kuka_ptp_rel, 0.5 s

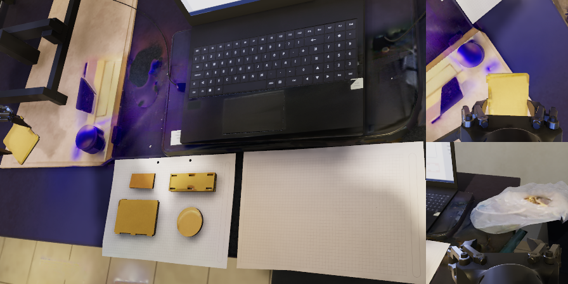R joints 44 -62 -106 138 40 -21 -18, 296 -342 177, 78 20 -59, 25 -97 1, 89. L joints 126 68 22 -84 -20 -35 -26, 339 646 132, 5 8 -100, -85 53 0, 72. Camera 150 -208 716, 26 50 -83, 15 -87 -48

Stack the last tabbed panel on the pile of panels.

L: PTP_REL {A1 -3.21, A2 1.91, A3 0.48, A4 -4.11, A5 -2.99, A6 -0.82, A7 3.01}
L: GRIP(61.4)
